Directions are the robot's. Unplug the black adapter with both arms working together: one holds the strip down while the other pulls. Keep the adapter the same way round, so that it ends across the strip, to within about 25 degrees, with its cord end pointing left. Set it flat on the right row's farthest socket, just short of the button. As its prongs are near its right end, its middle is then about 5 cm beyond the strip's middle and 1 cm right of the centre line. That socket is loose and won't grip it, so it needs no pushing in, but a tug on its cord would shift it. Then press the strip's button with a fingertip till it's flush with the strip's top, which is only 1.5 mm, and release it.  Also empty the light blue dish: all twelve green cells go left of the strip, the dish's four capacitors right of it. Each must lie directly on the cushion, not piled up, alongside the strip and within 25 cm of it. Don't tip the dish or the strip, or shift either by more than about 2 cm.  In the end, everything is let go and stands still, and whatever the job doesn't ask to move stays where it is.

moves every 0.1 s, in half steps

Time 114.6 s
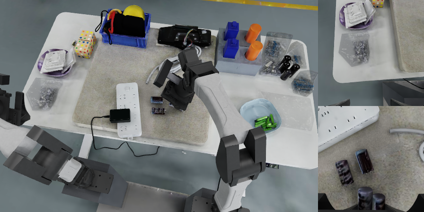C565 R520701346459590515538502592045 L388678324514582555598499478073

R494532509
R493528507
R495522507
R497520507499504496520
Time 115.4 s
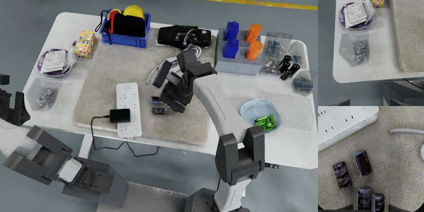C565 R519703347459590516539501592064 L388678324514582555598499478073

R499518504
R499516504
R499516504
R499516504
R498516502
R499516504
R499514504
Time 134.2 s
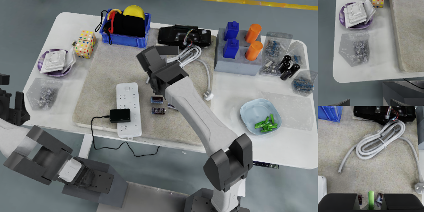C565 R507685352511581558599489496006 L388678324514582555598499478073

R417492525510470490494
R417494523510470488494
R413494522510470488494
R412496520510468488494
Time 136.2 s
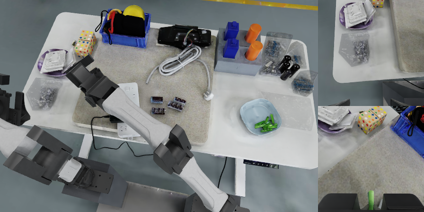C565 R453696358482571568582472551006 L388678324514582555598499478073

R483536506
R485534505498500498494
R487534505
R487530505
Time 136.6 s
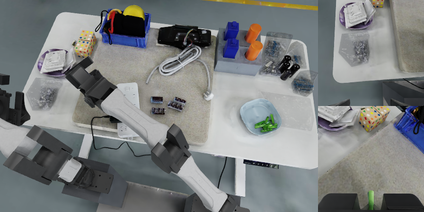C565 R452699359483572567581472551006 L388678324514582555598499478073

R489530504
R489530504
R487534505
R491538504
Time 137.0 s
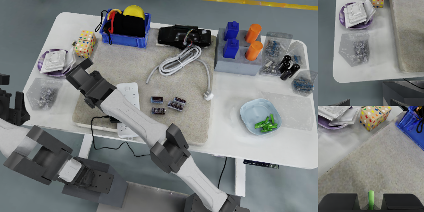C565 R451701359483572567581472551006 L388678324514582555598499478073

R491530504
R492524502
R492522502498500498521
R494522501498500498520
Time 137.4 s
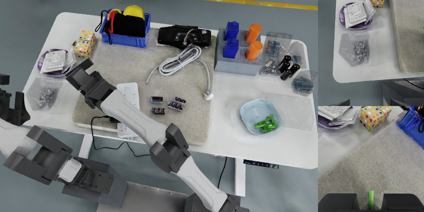C565 R451702360483572567581472551017 L388678324514582555598499478073

R494520501498500498519
R496520499
R496520499
R496520499
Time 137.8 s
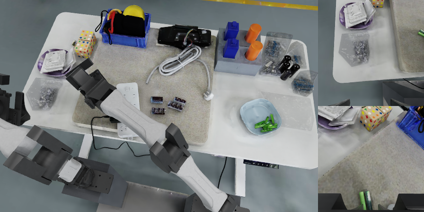C565 R451702360483572567581472551027 L388678324514582555598499478073

R496520499
R496520499
R496520499
R496516501
R496508499
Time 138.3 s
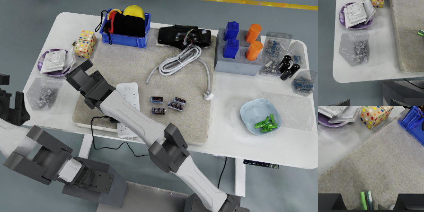C565 R451704360483572567581472551027 L388678324514582555598499478073

R498506500
R498506498
R498506500
R498504500
R498504500
R498504498
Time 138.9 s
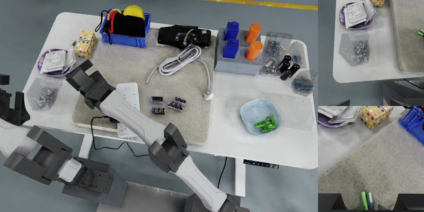C565 R450704360483572567581472551027 L388678324514582555598499478073

hold
hold
hold
hold
R500476498503500504500
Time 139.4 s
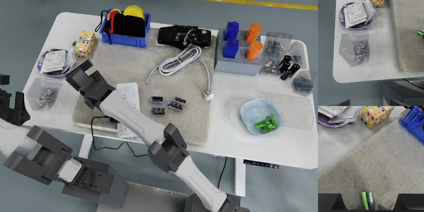C565 R450704360483572567581472551027 L388678324514582555598499478073

R502452498506500507500
R507426496508502511500
R514398497509502512500
R530376496510502510500
R542360495510502510500
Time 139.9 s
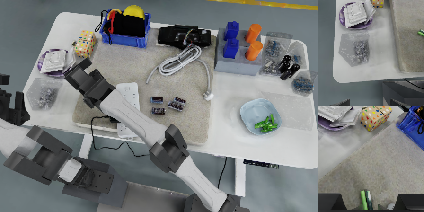C565 R451699359482572567581472551027 L388678324514582555598499478073

R566372492505504505500
R584392491500508500500
R603424493493516497500
R615450495487522495500
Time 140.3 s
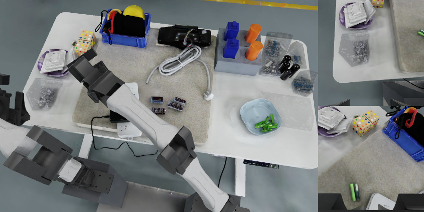C565 R459686358484571568583473548027 L388678324514582555598499478073

R618472490487526495500
R615484484487526497500
R610486479490528500500
R603476487495528505500
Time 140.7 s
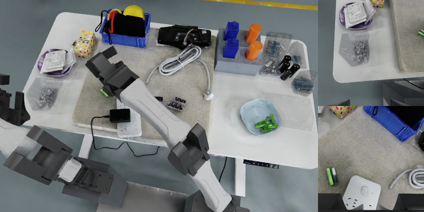C565 R476688356496578562587472540027 L388678324514582555598499478073

R600468491499530506500
R601468495502530508500
R602470497502530508500
R601474495501530506500
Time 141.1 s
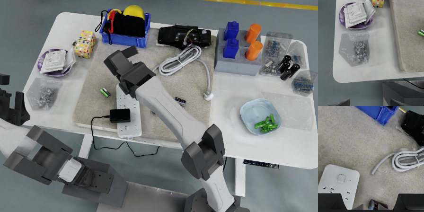C565 R491688354505581559592474529027 L388678324514582555598499478073

R600474498504530507500
R599476494503530505500
R600478491503530505500
R599478494503530505500
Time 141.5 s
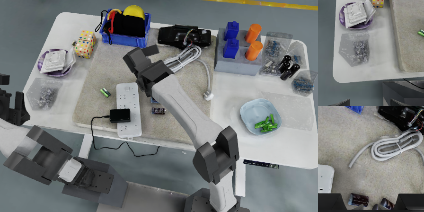C565 R505688353512582555595475516027 L388678324514582555598499478073

R600480491501530504500
R600480491501530504500
R602484487498528502490
R602486481498528502490
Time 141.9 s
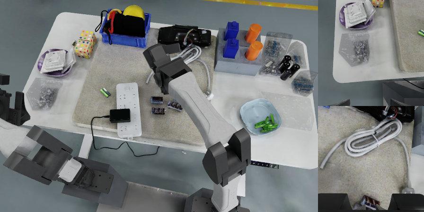C565 R519688354520584551597475503016 L388678324514582555598499478073

R600486479496528503500
R599488477496528503500
R598490478496528503500
R597492476496526503500
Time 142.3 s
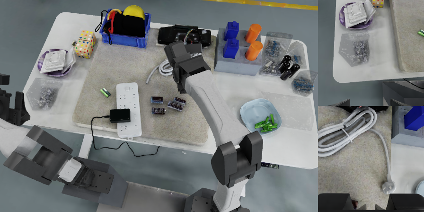C565 R534689353527585545596475489016 L388678324514582555598499478073

R595494476496526503500
R593496477496526503500
R593498477496526503500
R593500475496526503500
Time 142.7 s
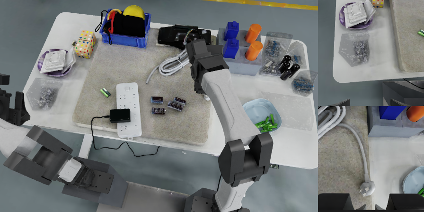C565 R549691351533587537594474477016 L388678324514582555598499478073

R591502475496526503500
R591504475496524503500
R589506475496524503500
R589508475496524503500
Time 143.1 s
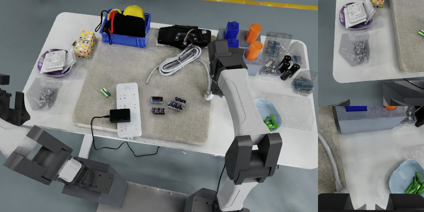C565 R563693349537588529590474464016 L388678324514582555598499478073

R587510478496524501500
R586514480496524501500
R586520480494522501500
R586528482492522502500
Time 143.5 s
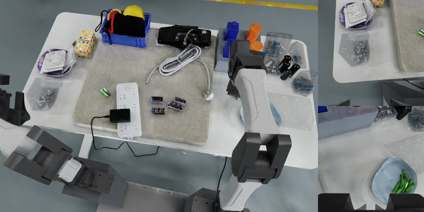C565 R577695347540589522584474452016 L388678324514582555598499478073

R587534484490522500500
R585532486492522500500
R583530487494522499500
R583524487498522498500
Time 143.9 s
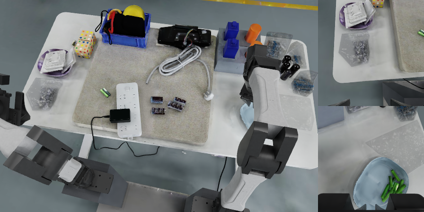C565 R590702344542590510577471444016 L388678324514582555598499478073

R560510494502514498500
R554512495504508497500
R548514496505502497500
R548518494
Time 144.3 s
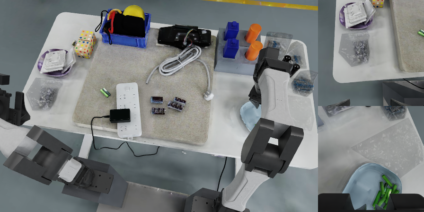C565 R597704343543590508574470439016 L388678324514582555598499478073

R539520490
R532520487
R527516490
R522516489
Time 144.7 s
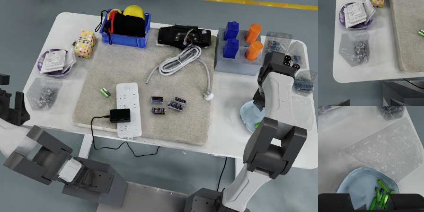C565 R602708341543590507574470439016 L388678324514582555598499478073

R522512489
R522510489
R520508490
R520508488
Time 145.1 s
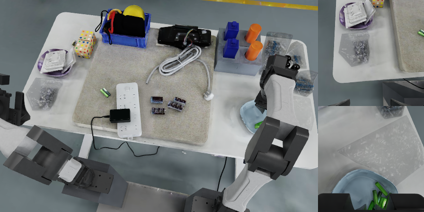C565 R604710340542590507574470440016 L388678324514582555598499478073

R518504490
R515500493
R511496494
R507496494
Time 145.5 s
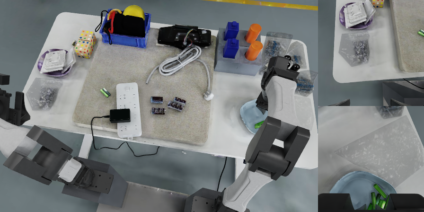C565 R605711340543590508574470440016 L388678324514582555598499478073

R507496493
R507494493
R507494493
R506494491
R506494491
R506494491
R506494491
R507494493
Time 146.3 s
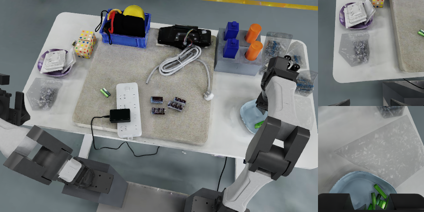C565 R605712340542590507574470440016 L388678324514582555598499478073

R505492493
R504488499
R502486500
R502486500
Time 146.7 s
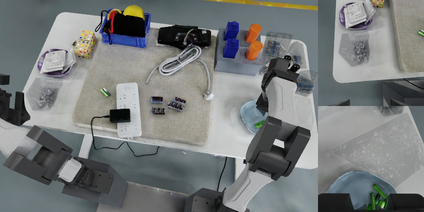C565 R606712339542590507574470440016 L388678324514582555598499478073

R502486500
R502486500
R502486500
R502486500
R502486500
R502486500
R502486500
R502490502
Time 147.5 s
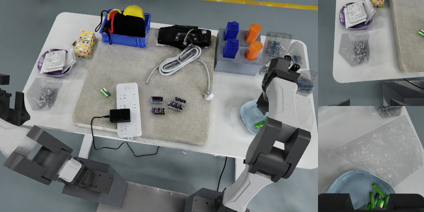C565 R606710339543590509574471440016 L388678324514582555598499478073

hold
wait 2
R505504495498502500500
R506508491496504501500
R509510486496504503500
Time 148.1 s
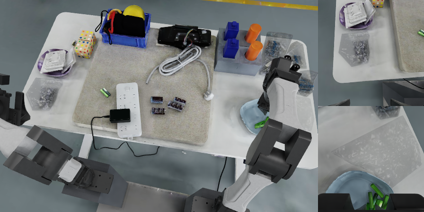C565 R606710339543590509574471439016 L388678324514582555598499478073

R505510487
R502516489495502503500
R499518494495500503500
R497520496492500502500
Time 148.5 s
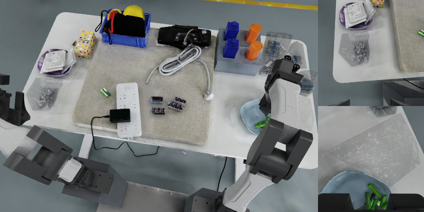C565 R607711338542590508573471438016 L388678324514582555598499478073

R497526495491500504500
R497532495491500504500
R497536495489500504500
R496540493487500505500
R496544493487500505500
R496542493487500505500
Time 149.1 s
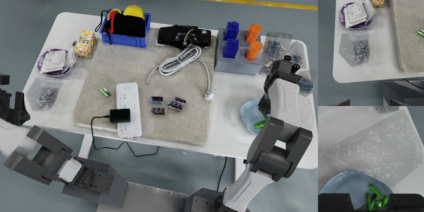C565 R607713337542591505573470439016 L388678324514582555598499478073

R496540493487500505500
R494542493487500505500
R494540493487500505500
R494540493487500505500
